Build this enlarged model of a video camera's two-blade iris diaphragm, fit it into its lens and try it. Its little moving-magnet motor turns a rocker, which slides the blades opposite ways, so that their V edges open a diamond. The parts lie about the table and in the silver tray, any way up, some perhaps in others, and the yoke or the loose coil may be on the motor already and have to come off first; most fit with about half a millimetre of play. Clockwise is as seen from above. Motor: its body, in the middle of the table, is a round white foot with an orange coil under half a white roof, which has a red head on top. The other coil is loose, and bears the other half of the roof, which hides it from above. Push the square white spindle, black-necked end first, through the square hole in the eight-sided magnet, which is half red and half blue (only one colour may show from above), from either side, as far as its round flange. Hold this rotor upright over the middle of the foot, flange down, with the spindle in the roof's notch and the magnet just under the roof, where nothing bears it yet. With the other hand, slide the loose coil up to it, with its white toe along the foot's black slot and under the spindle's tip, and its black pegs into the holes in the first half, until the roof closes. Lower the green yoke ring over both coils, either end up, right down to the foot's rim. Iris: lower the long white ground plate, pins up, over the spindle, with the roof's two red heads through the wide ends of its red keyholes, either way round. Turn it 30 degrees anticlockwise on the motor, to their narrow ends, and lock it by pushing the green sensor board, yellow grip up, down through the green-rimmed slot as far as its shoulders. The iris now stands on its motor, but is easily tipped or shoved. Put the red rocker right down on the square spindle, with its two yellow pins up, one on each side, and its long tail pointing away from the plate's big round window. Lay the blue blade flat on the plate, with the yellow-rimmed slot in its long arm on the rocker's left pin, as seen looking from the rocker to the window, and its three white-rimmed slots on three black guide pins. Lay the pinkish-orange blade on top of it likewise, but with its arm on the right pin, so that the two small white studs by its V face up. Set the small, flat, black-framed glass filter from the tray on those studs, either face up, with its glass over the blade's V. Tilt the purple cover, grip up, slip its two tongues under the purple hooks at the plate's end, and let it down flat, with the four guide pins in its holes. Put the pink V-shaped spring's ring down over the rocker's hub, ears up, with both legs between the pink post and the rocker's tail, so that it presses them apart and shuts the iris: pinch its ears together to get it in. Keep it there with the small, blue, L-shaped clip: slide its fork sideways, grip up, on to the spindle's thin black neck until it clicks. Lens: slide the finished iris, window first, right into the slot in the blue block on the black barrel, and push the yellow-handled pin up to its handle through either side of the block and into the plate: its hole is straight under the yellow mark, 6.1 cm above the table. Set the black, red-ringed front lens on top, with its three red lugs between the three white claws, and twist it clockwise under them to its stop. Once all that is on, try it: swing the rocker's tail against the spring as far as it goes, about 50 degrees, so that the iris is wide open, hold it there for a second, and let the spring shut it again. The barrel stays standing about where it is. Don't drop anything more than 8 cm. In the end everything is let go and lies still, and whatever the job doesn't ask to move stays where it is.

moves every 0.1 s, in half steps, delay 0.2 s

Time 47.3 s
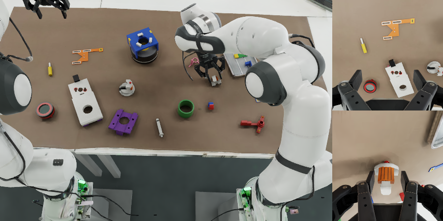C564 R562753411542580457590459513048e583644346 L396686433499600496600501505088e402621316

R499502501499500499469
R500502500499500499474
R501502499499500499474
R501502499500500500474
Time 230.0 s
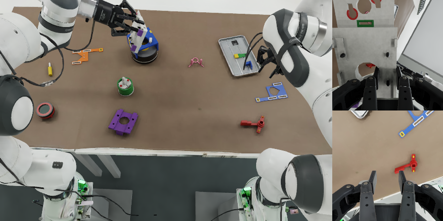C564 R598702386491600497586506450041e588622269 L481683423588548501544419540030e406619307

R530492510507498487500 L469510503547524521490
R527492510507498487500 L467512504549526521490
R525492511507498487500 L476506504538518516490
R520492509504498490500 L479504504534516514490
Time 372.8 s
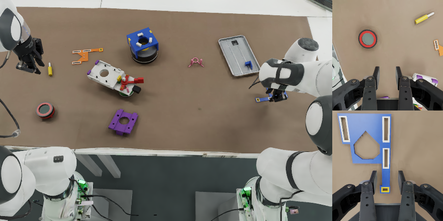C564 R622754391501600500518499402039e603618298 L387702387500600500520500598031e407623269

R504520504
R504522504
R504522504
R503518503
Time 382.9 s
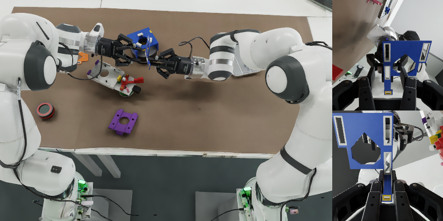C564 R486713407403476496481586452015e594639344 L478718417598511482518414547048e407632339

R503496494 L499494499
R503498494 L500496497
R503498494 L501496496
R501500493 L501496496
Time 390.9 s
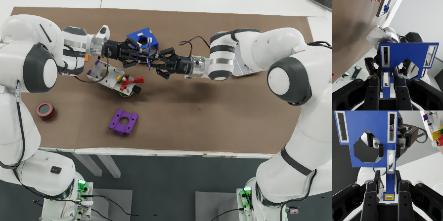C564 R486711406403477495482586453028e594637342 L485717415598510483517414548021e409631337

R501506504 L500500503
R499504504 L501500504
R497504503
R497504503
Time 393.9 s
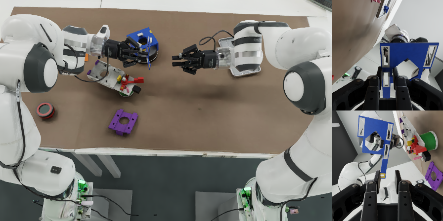C564 R512714408400506494508596472028e600627329 L485717416598510483517414547021e409631337

R613490452531496446500 L429496477479496549490
R613490455530494448500 L424490472477492551490
R613490455527494448500 L422490464479490552490
R612490456527494448500 L422494459479488552490
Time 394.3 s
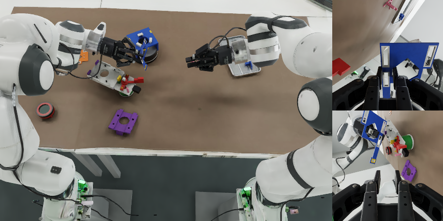C564 R527712404405531493531594489028e602621313 L478720415594528482533423555021e408628333

R613492458527494448500 L425498456480488551490
R613492458527492448500 L427500455480486551490
R613490458527490448500 L428502456481484549490
R613490458526488449500 L428504456481482549490
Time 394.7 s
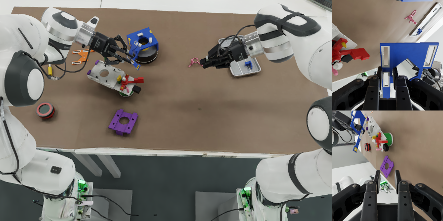C564 R541709401415553493553585506028e603618300 L467720413585550482549441564021e406624323

R615490459526488449500 L429506457484480549490
R613492461524488448500 L429506457486480551490
R613492461523486449500 L431508456487478549490
R612490459521484448500 L434510456487478549490
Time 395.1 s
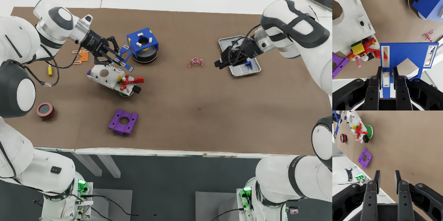C564 R556707398431572494569569522028e603617289 L456721410570569483556461573021e404621315

R612490459520482449500 L435514457490476549490
R610488458519480448500 L438522457493476549490
R610488458517478449500 L439528459493474549490
R612486459517476449500 L448540462494474548490
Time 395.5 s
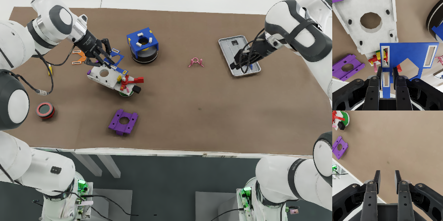C564 R571705395450587496580548535028e602618281 L446723407552584484556480581021e403619308

R606486462516474451500 L458546466497474545490
R582490466511480460500 L470538470498480533490
R572492468509482466500e486512452 L479534473500486523490
R567494470507484467500e486512458 L480530477500492514490
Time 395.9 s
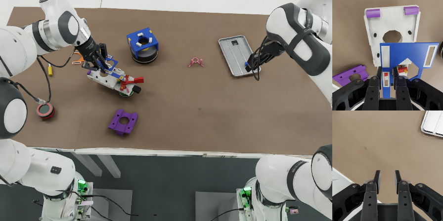C564 R585703392471596498584527547028e600619275 L440729405533594487548495588021e404619304

R565496472506484469500 L480526480500494511490
R558494473507486473500 L482524482500496508490
R542494475506490480500 L484518484500496508490
R540494475504492482500 L486518486499496507490
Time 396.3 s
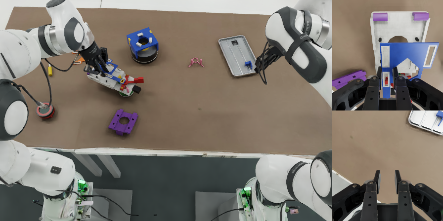C564 R593702390484599498583515554028e600620272 L439733404527596488545498589021e404619304

R540496475504492482500 L487516487500498506490
R541496473504492482500 L487518487
R541496473504492482500 L487520487
R541496473504492482500 L487520487
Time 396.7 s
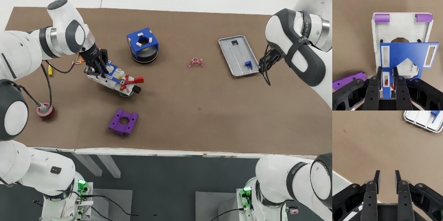C564 R596701390489599499581510557028e599620271 L439734403526596489544498590021e405619304

R541496473504492482500 L489520489
R537498475504494482500 L489518489
R531500475504496484500 L490514490
R527500476504496487500 L490512490
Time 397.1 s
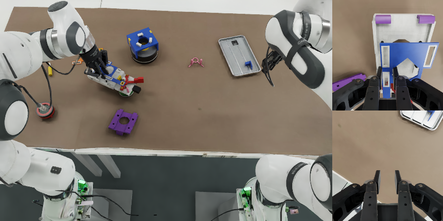C564 R599701389494600499580506560028e599620270 L439736403526596489544498590021e405619304

R524502476503498489500 L490510490
R523502477503498489500 L490510490
R523502477503498489500 L490510490
R518500479503498492500 L490508490
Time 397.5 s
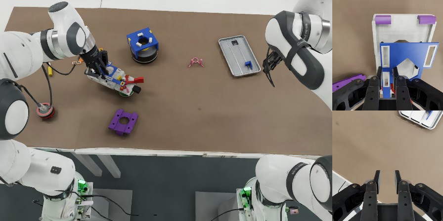C564 R600700389495600499579504561028e599620270 L439736403526596489544498590021e405619305

R513498484503498494500 L493506493
R506498492 L496502496
hold
R499500504 L499496499
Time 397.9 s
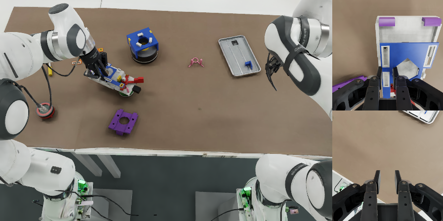C564 R602701386499600500579501561028e597621267 L438738402525596489544499590021e405619305

R499502507 L499496499
R500502508 L499496499
R500502508 L500496500
R500502508 L501496499
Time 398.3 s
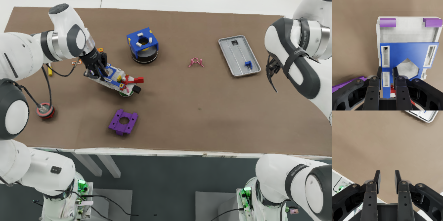C564 R603700385500600500579500562028e597622265 L438738402524596489544500590021e405619305

R500502508 L501496499
R500502508 L501496499
R499502507 L500496500
R499502507
R499502507
R499500504
R499498504
R499496501
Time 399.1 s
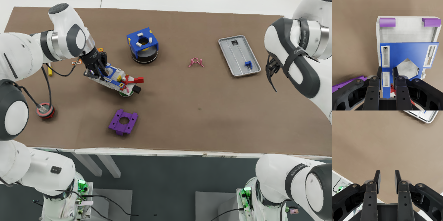C564 R603701386500600500579500562028e597622266 L438738402524596489544499590021e405619304

R499494501
R499496501
hold
hold
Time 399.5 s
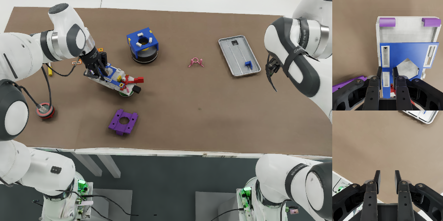C564 R603701386500600500579500562028e597621266 L438738402524596489544499590021e405619304

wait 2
L500504497
L500508497
L499510499
L500512500
L500512503
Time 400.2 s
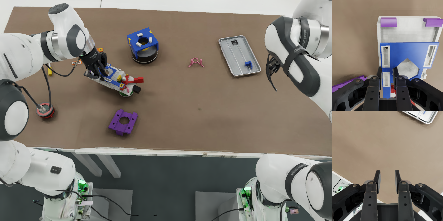C564 R603701386500600500579500562028e597621267 L437738402524596489544500590021e405619304

L501514504
L501514507
L503514508
L503516508
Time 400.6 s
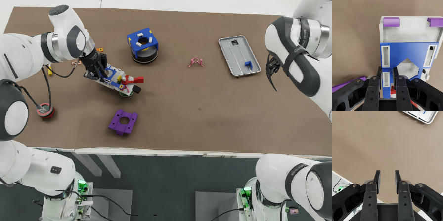C564 R603701386500600500579500562028e597621267 L437739401524596488544500590021e405619304

L504516510
L504518510
L504518510
L506518511
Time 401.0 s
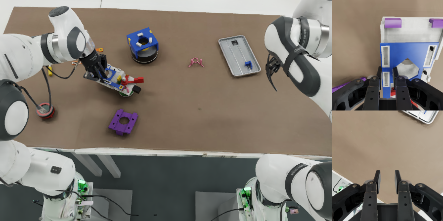C564 R602701386500600500579500562028e597621267 L437740401524596488544500590021e405619304

L506516511
L506516511
L506516511
L506516511
L507516510
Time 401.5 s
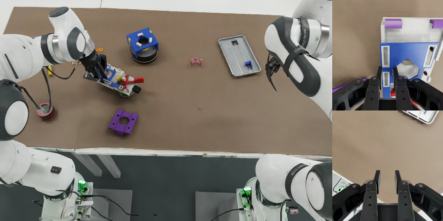C564 R602701386500600500579500562028e597621267 L437740401524596489543500590021e405619304

L507514507
L507514504
L507510501
L506502503
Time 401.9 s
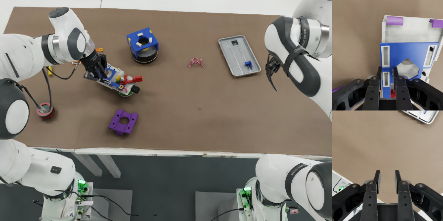C564 R602701386500600500579500562028e597621267 L437741402524597490543499590021e405619305

L506494500
L506494500
L506494500
L506494500
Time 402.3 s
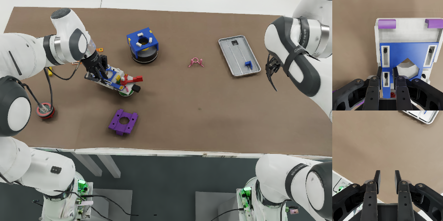C564 R602701386500600500579500562028e597621267 L437743402523597489544500590021e405619307

L506494500
L506494500
L504494499
L504496499
L503498500
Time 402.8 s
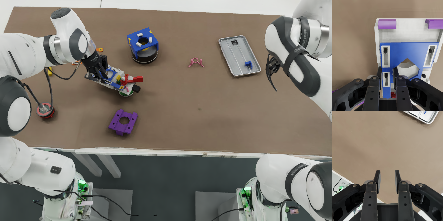C564 R602701386500600500579500562028e597621267 L437742402524597489544499590021e405619307

hold
hold
hold
L500500500500502500514
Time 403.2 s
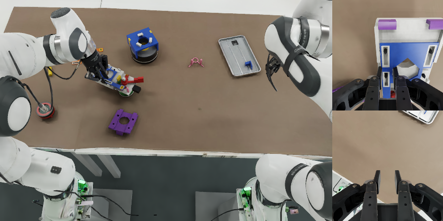C564 R602701386500600500579500562028e597621267 L438742402524596489544500590021e405619307

L500500500500502500514
L500500500500502500514
L499500499500500500508
hold
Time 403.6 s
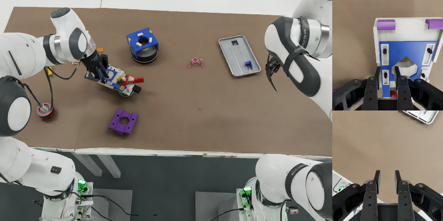C564 R602701386500600500579500562028e597621267 L438742402525596489544499590031e405619307

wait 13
L499490499
L499482499
L499462499
L499442499
L496426501500498503500
L491418506500494506500
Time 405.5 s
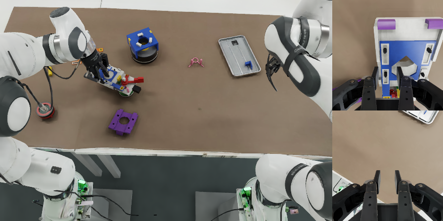C564 R602701386500600500579500562028e597621267 L438740402525596488544499590035e405619306

L472434528500486511500
L455454551499480516500
L449474556499480516500
L442494566496478516500
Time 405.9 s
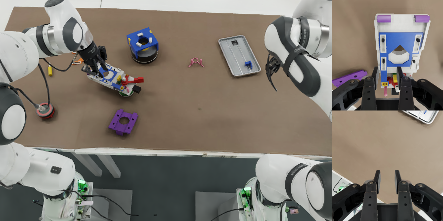C564 R602701386500600500579500562028e597621267 L437730404525596490542498591035e404619302

L438510576496476516500
L435518587494474517500
L450518572494478514500
L450522575496478516500
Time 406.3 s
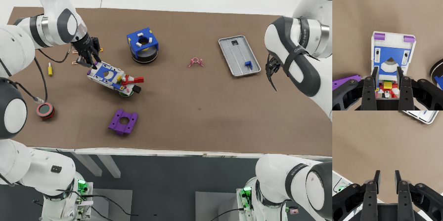C564 R602701386500600500579500562028e597621267 L430727412521597493533499594035e404619305

L447524578496476516500
L440524588497474517500
L450520575500480514500
L449528576500480514500
